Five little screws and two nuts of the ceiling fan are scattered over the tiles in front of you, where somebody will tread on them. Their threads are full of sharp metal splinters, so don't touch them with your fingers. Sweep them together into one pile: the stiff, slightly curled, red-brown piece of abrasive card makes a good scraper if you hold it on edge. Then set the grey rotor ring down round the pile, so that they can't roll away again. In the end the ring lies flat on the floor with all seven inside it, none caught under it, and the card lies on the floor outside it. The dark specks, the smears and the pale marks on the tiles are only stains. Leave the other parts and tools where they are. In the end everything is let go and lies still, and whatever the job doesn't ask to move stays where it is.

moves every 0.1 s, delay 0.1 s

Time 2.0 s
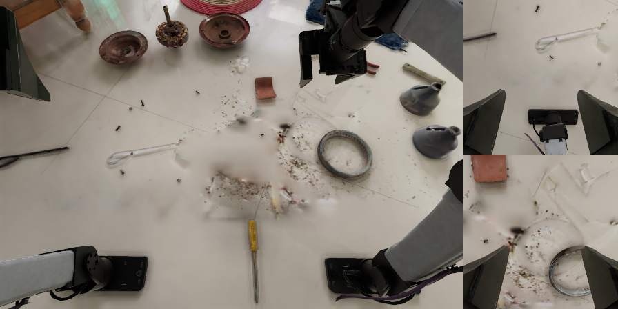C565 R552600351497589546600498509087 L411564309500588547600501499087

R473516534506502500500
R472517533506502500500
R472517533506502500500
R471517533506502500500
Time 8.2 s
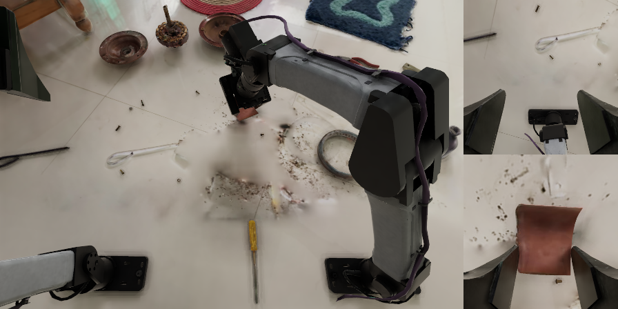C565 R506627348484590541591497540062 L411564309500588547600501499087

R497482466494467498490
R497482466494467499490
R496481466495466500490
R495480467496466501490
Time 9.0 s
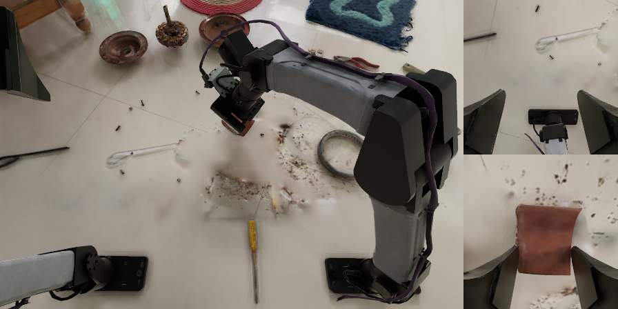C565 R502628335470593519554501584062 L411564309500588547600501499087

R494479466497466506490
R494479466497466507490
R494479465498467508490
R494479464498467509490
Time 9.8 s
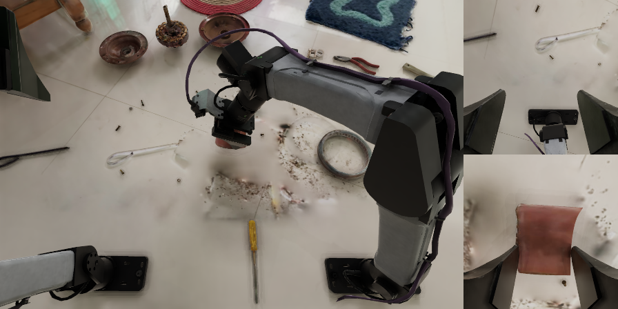C565 R497627323456590496499504600062 L411564309500588547600501499087

R493490471500474512490
R493496479500481510490
R493498487500487509490
R492498491501490508490
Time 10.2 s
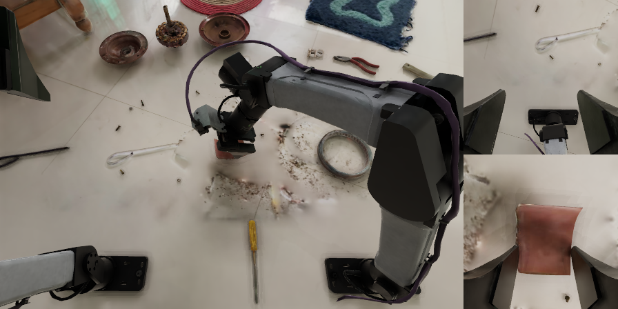C565 R497629317453587485479505598062 L411564309500588547600501499087

R492498493501492507490
R493499493500493506490
R494498492499494506490
R496500493499495504490
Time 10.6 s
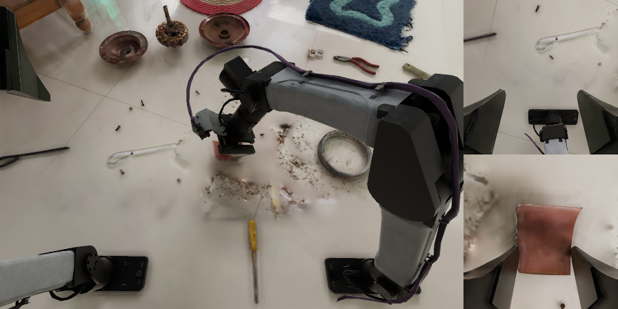C565 R496632317451586485473501596062 L411564309500588547600501499087

R498502493499496503490
R499503494499497502490
R500504494499497501490
R500502493498497501523
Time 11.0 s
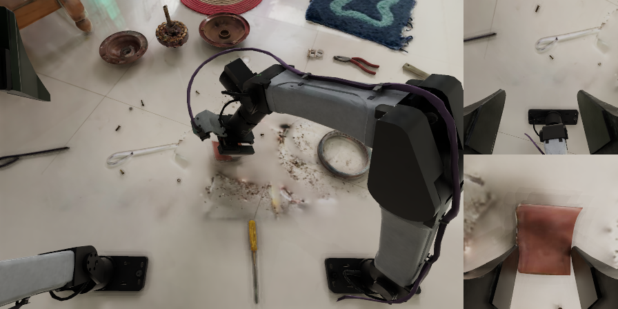C565 R495633318450586486472499596062 L411564309500588547600501499087

R500501493498497501523
R501501492498497500517
R501502492498497500500
R501502492498497500500
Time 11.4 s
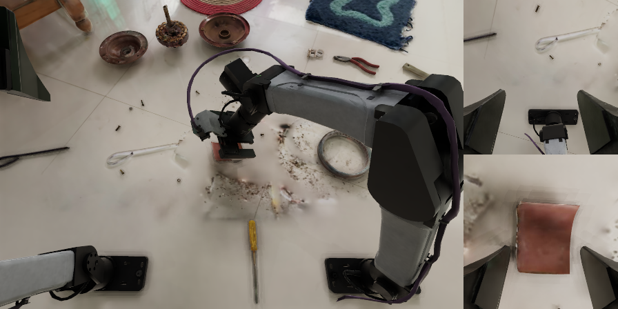C565 R495633318450585487472499596083 L411564309500588547600501499087

R501502492498497500500
R501502492497497500500
R501502492497497500500
R502502492497497500500
R502501492497497500500
R502501492497497500500
R502502492497497500500
R502502492497497500500
R502502492497497500500
R502502492497498500500
R502502492497498500500
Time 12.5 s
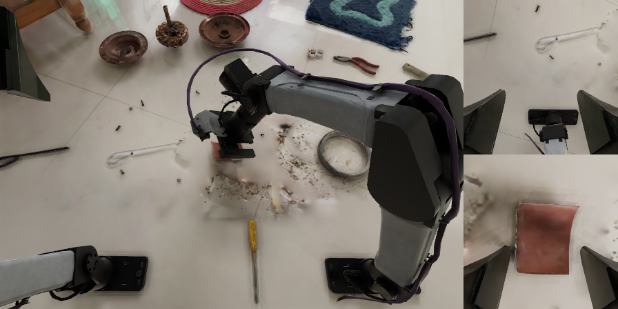C565 R495633318450585487472498596083 L411564309500588547600501499087

R502501492497498500500
R502501492497498500500
R501501492497498500500
R500486492498498502500
R498472493499497503500
R496458494500497505500
R504447497501501503500
R513439498501506502500
R520439497501508500500
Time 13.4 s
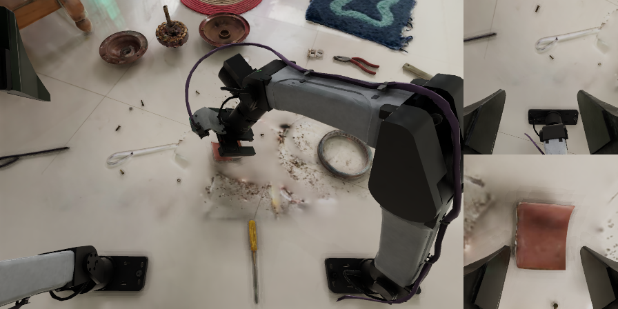C565 R495629318449585487471497596083 L411564309500588547600501499087

R528449501502514500500
R537461507503521499500
R548473507501526498460
R552481505501529497460
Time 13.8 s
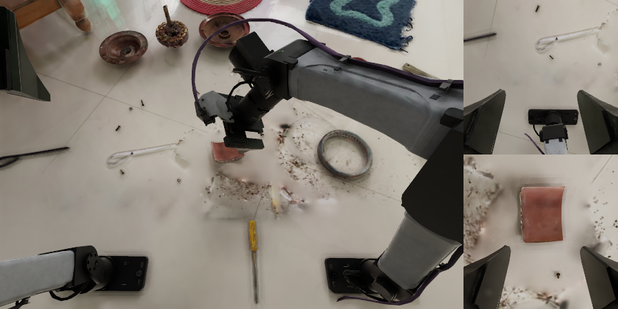C565 R499618319448585493479495598083 L411564309500588547600501499087

R550483507502530498473
R547482508504531499500
R546481509505531500500
R546480510505532501500
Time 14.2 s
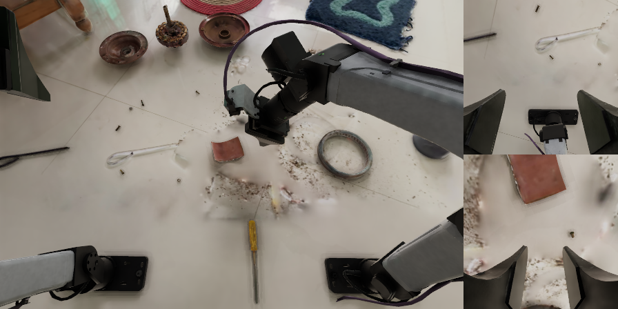C565 R517617319453588507510498600042 L411564309500588547600501499087

R546481509505532501500 L513507505502500494460
R546482508505532501500 L525514509504501489460
R541484506505529501500 L535521512505501484474
R537484505506526502500 L541518515507501481500
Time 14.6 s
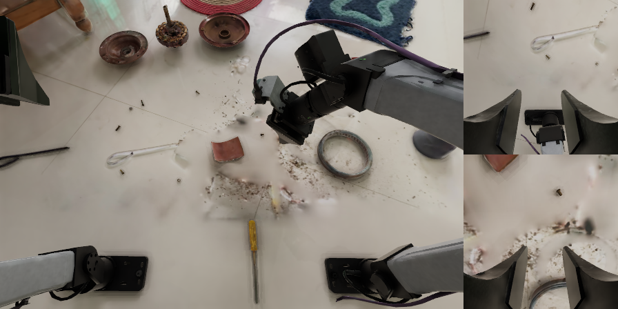C565 R532616321458588521538496592042 L414569310504590544600497499048

R533485505506523502500 L541515517509500480500
R532485505506523502500 L542514518508500480500
R532485505506522502500 L543515517507500479500
R532485504506522501500 L544515517507500479500
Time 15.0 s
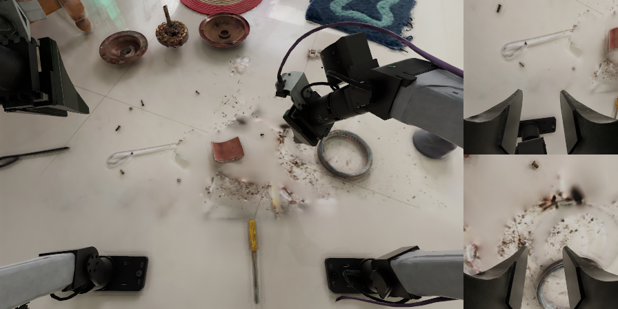C565 R541615321463588531557495582042 L425579313518588544598480499046

R533485503506522501500 L543515515505500479500
R533485503506522502500 L544514514504501479500
R533486502506522502500 L543513513504501479500
R533486502507522502500 L542517512502501479500
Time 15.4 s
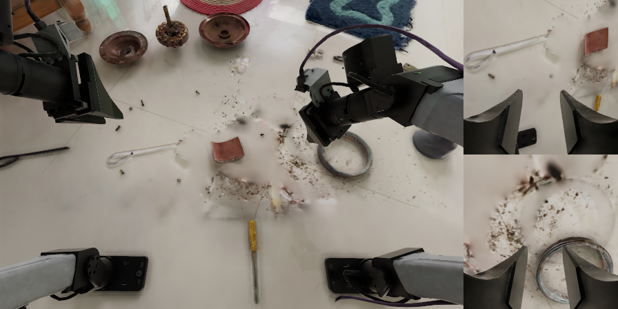C565 R551615321470587538572495569042 L436588316533584543593464499046

R532486502507522501500 L541519511499501480500
R532486502507522501500 L540520511498501480500
R532486502507522501500 L541522510496502480500
R533487501508522501500 L543524506495502479500
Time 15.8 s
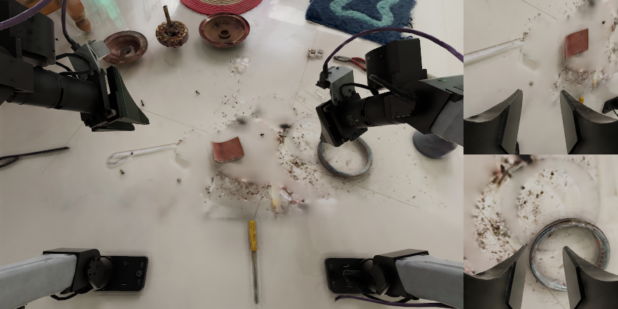C565 R560614320478587545584494554042 L447597317546579540586450501046

R533487500508522501500 L544522505495502479500
R537486500509525502500 L545520503495503479500
R541486500509528502500 L545519503495503479500
R545486499510530502500 L544520501493504478500
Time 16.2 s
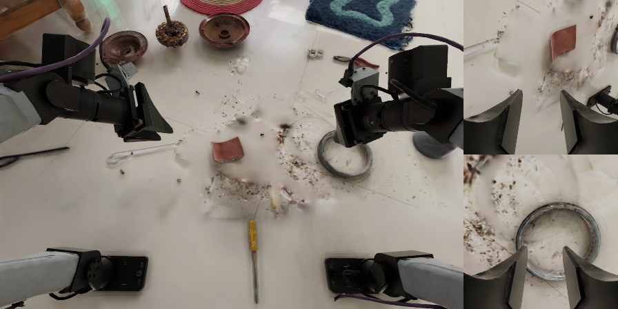C565 R570614319487585551594494535041 L458608317558574533577437504046

R545486498510531502500 L544520499492504478500
R541487498510528501500 L543520498492504479500
R536487499510525501500 L542520496492504481500
R532487500510522501500 L540519496493504482500
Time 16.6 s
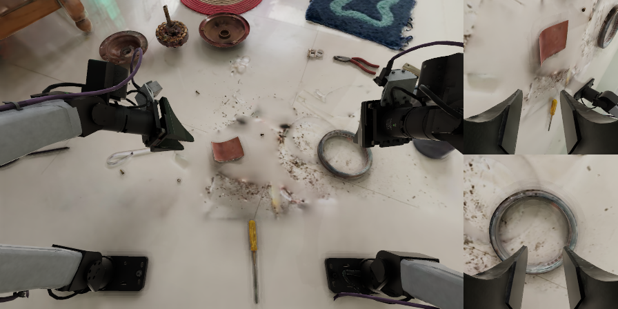C565 R582614317500583556600495508041 L470618315570567524567426510046

R523487501509517500500 L530509498495504485500
R522494500508516500500 L523505501498503488500
R522499499507516500500 L518502503500502491500
R524503497506516500500 L516504501500502493500
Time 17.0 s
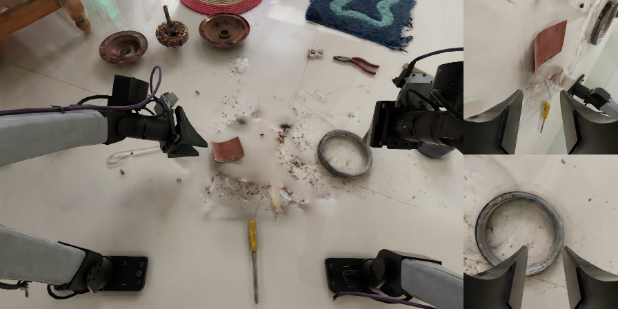C565 R588614317506582557600496494041 L477624315577561519560421513046

R522501499506515500500 L515507498499502494500
R517496502506512499500 L512505497499502495500
R511497503505508499500 L509503498499502496500
R507498503505505500500 L507502499499501496500
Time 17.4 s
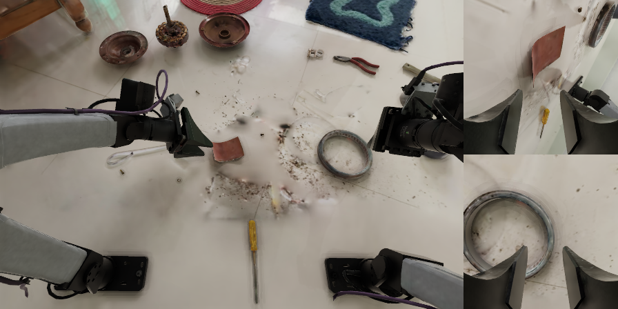C565 R593618315512582556598498482041 L480626316578559520558419512046

R505501501503504500500 L506503499499501497500
R504503500502503500500 L506504499499501497500
R503503501502503501500 L506505498
R502505501502502501500 L506505498500501498500
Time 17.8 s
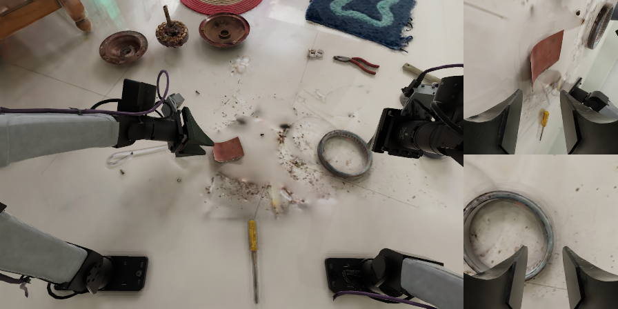C565 R593620314512582556598498481041 L481626317579558521557419512046

R502503502502502501500 L505504497
R502500502503502501500 L504503497
R502497504503502501500 L504503497
R502496503503502501500 L503503497
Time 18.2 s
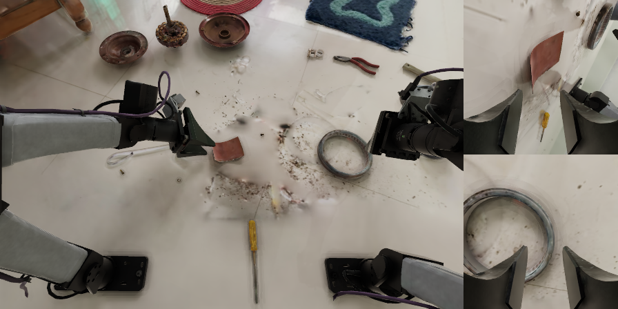C565 R593622314512582555598498481041 L482627317579557521556418511046

R503496503503503501500 L503503497
R503496503503503500500 L503503497
R503496503503502500500 L503503497
R503496503503502501500 L503503497
R502496503503502501500 L502503497
R502496503503502501500 L503503497
R503496503503502500500 L502503497
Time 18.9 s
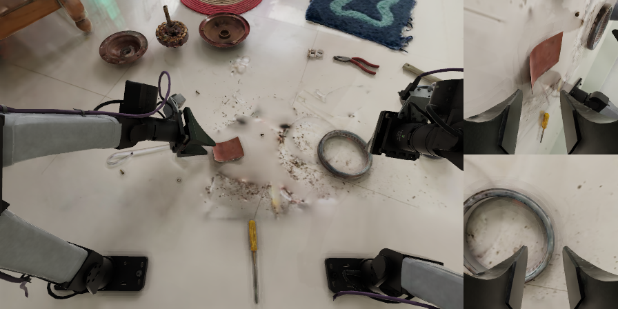C565 R593622314512582555598499481041 L482627317579557521556418511046

R503496503503502500500 L502503497
R503496503503502500500 L502502497
R502496503503502501500 L502502497
R502496503503502501500 L506511496
R502496502503502501500 L510519496
R502496502503502500500 L515520498
R502496502503502500500 L518515501
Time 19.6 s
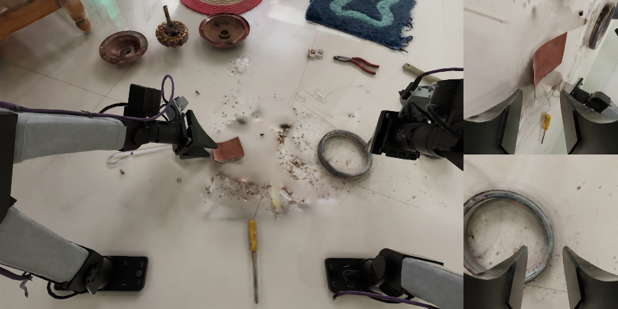C565 R593622314512582556598499480041 L484630316580557520556418512045

R502496501503502500500 L519507505
R501497501502502501500 L520508505
R501496501 L519508506
R501496502 L517508507
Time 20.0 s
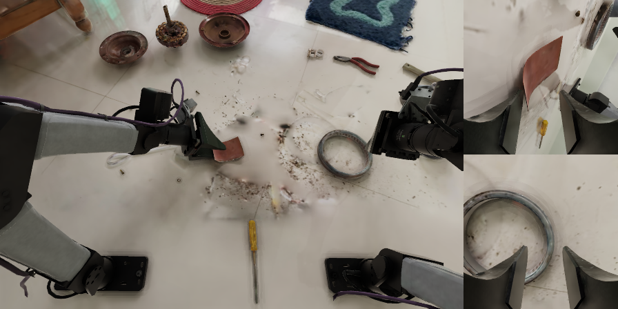C565 R593622314512582556598499480041 L489630316582555519554416511044

R501496501 L511507507499498502460
R502496501 L505507506499498503460
R502496501 L502504506500499502474
R502496502 L502499507
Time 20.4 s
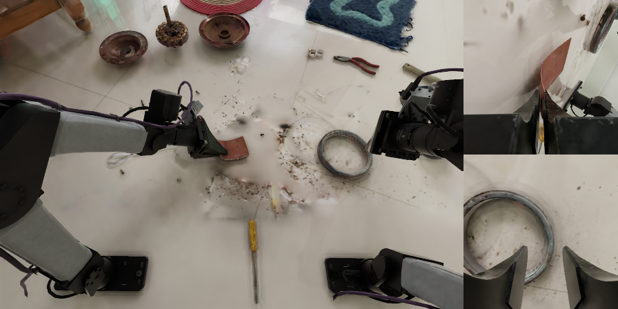C565 R593622314512582556598499480041 L493633317580557519555418512004

R502496501 L503498506
R502496501 L503497506
R502496501 L504475508502499500497
R502496501 L505453511503499499497
R502496501 L504441509509503501497
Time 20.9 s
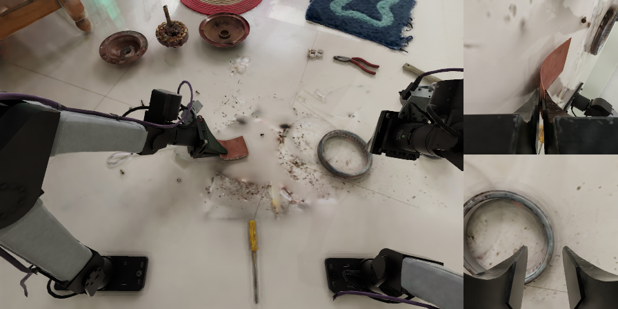C565 R593622314512582556598499480041 L492633317580557519556418512003

R501496501 L503433506514507501497
R500496502 L501437500518511503497
R500496502 L498445495518513506497
R500496502 L497460492513511506497
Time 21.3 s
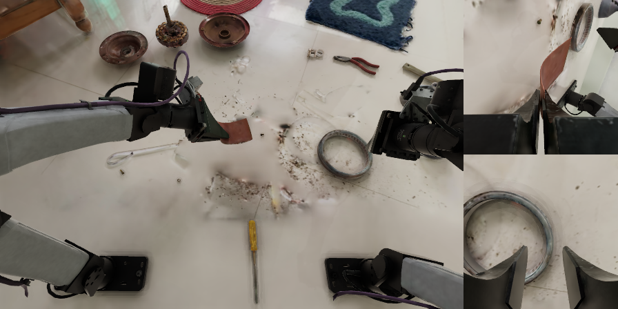C565 R594622314513582556598499479041 L494615321581554523556417498003

R500496502 L497470493510509505497
R500496502 L497482494523517508497
R500496502 L498487495539527512497
R501496501 L499486497552535514497
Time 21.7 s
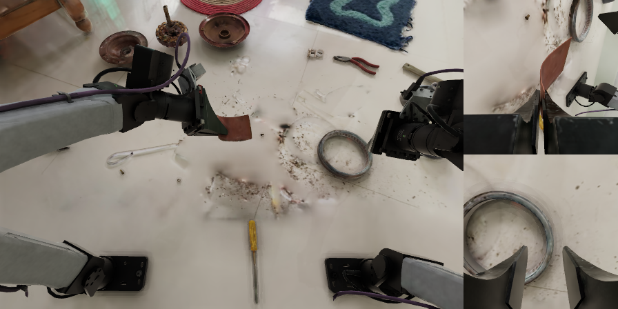C565 R594622314513582556598500478041 L493610319580556521560423479003

R501496501 L499482500560540514497
R500497501 L498480504564541514497
R500497501 L498481505566542515497
R500497501 L498483505566543515497
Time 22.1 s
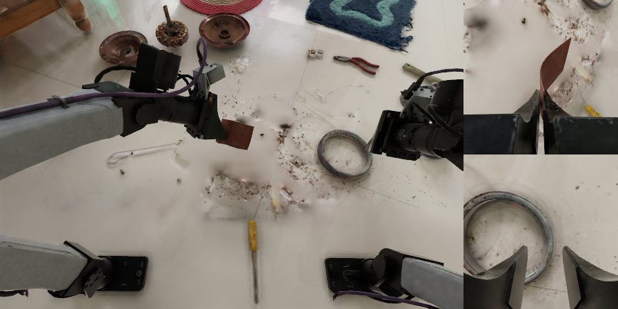C565 R594622314513582556598500478041 L494610317580557520553450431003

R500497501 L497487503565543516497
R500497501 L495492502564542517497
R500497501 L495493501565542517497
L497490503566543516497
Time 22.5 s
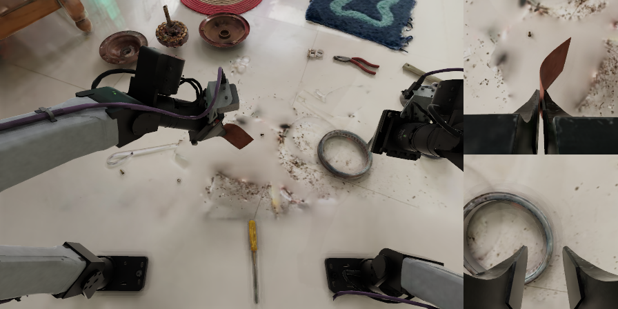C565 R594621314513581557598500478041 L494608317579557519513515402003

L500486506567543515497
L514485516554534514497
L528488523540524514497
L536490527528515513497
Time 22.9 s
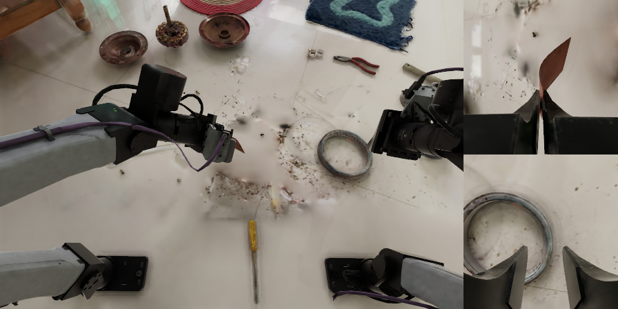C565 R594621314513581557598500478041 L494610317577561519472560425003

L539491532524509513497
L536491531522506514497
L536491529522505514497
L536493528521505515497
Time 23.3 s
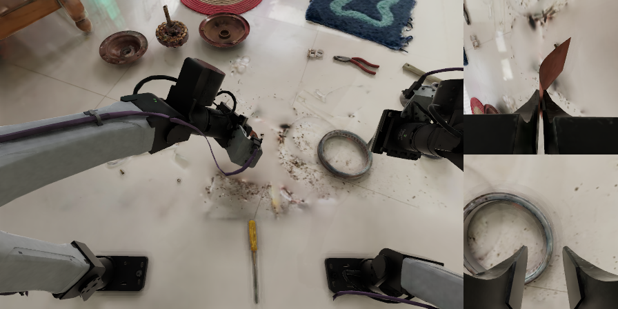C565 R594621314513581557598500478041 L508609324572565524455570445003

L531499525519504516497
L526503522517503515497
L519503518514502513497
L509501513510501510497
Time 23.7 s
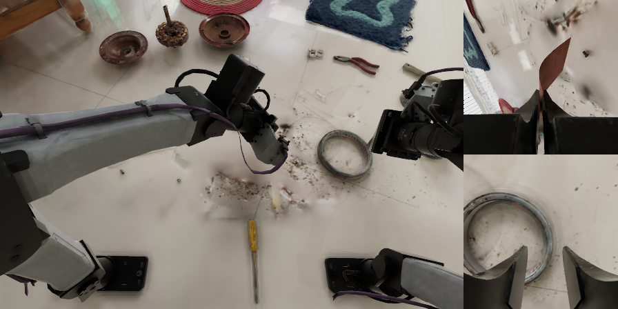C565 R594621314513581557598500478041 L520610331566569532444572460003

L505502510507500506497
L504505507506500504497
L506507506505501503497
L508508506504501502497
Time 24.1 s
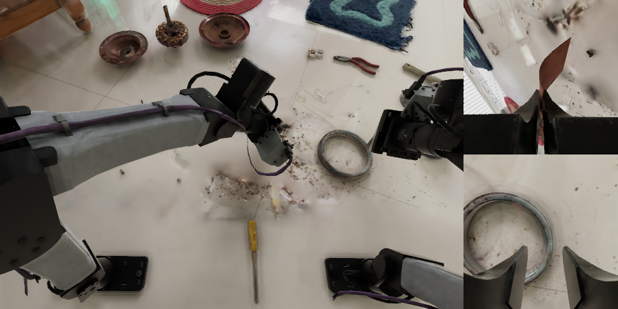C565 R594621314513581557598500478041 L521613332562571534439571464003

L509505506505501501497
L509503507505501500497
L510501507506501499497
L510502507505501499497
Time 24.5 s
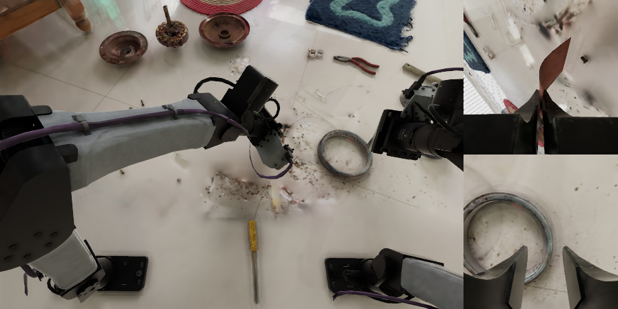C565 R594621314513581557598500478041 L522616332560572534437569465003

L508501507505500499497
L506501506504500500497
L505498505504500500497
L505498505504500500497
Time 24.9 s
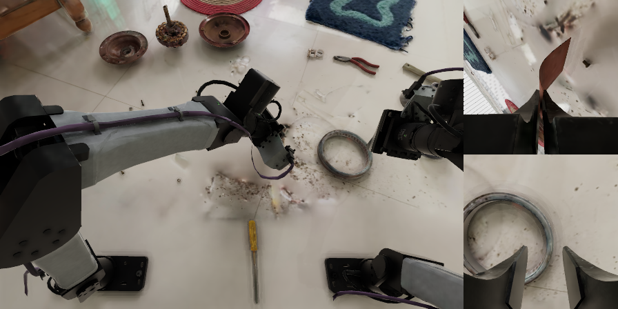C565 R594621314513581557598500478041 L523617333561571535437570466003

L505498504503501499497
L504498505503501499497
L504498505503501499497
L504498505503500500497
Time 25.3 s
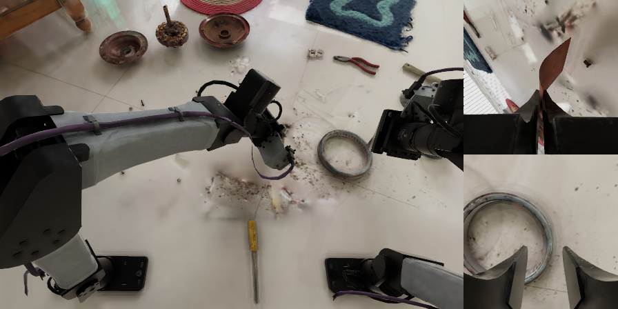C565 R594621314513581557598500478041 L523617333561571536437570467003

L503498505503500500497
L503498505
L504498504
L504499504
L504498504
L504498504
L504499504
L504499504
L502513505503499500497
L500528506503498500497
L498535505502498501497
L485524498501498503497
L470513491499498506497
